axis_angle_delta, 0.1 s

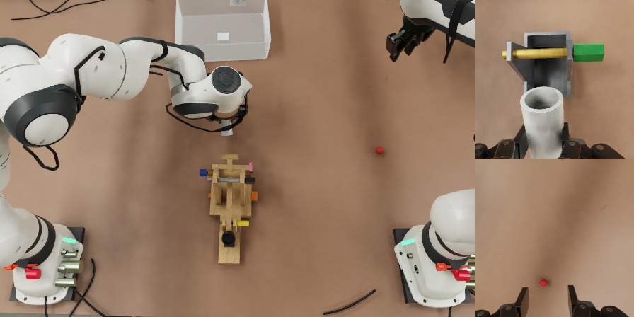R 445 -431 332, 0 -1 -100, 44 -90 1, 44. L 407 38 64, 23 4 -97, 12 -99 -2, 36. Camera -239 -15 1154, 42 1 -91, 0 -100 -1

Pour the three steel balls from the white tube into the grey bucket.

right position: 0.0 0.0 0.0; gripper: 4.4
left position: -0.3 -0.2 -0.4; rotation: -0.78 0.57 -0.27 1.4; gripper: 0.0
